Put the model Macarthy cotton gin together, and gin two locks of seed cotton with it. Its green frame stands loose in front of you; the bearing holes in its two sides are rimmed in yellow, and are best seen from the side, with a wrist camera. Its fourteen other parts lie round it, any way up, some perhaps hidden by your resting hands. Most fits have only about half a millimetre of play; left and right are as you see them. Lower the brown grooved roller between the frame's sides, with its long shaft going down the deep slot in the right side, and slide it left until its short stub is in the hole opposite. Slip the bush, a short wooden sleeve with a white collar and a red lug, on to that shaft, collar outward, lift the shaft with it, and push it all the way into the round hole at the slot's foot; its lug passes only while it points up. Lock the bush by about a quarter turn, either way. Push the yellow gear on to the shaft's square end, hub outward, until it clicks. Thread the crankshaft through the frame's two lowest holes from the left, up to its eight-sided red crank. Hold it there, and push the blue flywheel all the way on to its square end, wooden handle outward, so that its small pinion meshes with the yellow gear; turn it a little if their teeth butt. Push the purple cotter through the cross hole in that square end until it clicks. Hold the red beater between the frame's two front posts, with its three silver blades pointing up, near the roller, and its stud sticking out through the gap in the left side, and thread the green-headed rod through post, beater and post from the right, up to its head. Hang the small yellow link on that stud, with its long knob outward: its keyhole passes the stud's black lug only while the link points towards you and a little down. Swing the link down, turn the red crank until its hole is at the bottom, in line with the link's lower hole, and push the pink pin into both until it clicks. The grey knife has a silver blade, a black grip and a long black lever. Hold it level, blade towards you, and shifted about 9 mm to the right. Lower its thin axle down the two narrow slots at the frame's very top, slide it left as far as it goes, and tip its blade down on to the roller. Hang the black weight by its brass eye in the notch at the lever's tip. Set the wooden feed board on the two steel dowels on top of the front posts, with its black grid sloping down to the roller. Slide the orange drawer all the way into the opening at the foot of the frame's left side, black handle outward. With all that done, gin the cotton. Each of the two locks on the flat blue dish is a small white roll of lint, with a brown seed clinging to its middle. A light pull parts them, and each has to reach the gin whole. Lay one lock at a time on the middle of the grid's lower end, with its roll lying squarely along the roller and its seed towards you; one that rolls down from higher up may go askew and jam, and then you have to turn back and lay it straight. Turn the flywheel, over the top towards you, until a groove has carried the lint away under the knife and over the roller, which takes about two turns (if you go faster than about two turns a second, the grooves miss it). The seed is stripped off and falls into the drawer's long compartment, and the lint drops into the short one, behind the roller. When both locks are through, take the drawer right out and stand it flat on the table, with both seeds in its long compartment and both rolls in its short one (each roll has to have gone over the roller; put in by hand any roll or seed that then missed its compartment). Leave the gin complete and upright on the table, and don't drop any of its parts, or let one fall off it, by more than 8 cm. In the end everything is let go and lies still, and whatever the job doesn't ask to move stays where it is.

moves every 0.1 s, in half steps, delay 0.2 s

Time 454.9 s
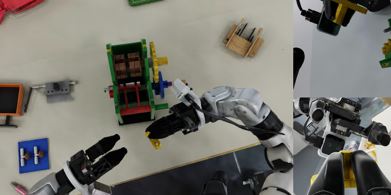C576 R497660273410492457462564566010e571666265 L484661269583498555473586543073e436636206

L517502490522514519500
L515502492520512518500
L517502490522512519500
L517504490523514521500
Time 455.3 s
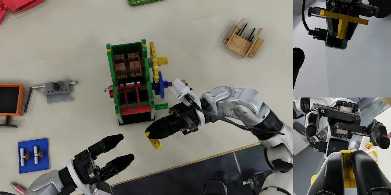C576 R497659273410491456461564566010e571666265 L487661268588502548467575557073e436637206

L515504492520514518500
L510502495512508510500
L505502497
hold
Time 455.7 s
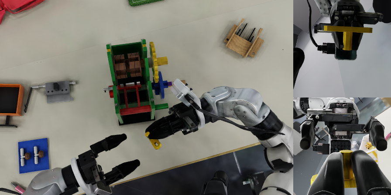C576 R497659273410491456461564566010e571666265 L489661266590507543463565567073e436637207

hold
hold
hold
hold
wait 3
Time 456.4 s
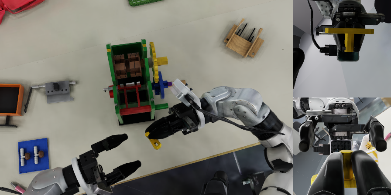C576 R497659273411491456461564566010e571666265 L489661266590506542464564568073e436638207

hold
L519502507
L533504516
L534502514
L526502512499500504500
L522500510
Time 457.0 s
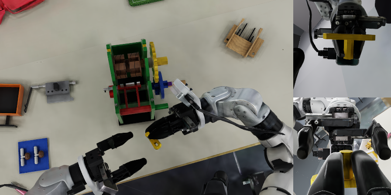C576 R497659273411491456461564566010e571666265 L494662268590505542464565567073e435641209

L524498509
L521498508
L517498507
L515498506
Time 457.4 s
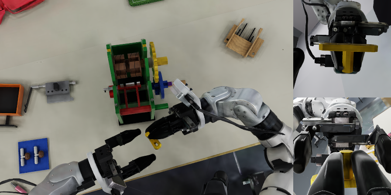C576 R497659273411491456461564566010e571666265 L497663270590507543463565567073e435644211

L515498506
L515498506
L512498503
L506500502
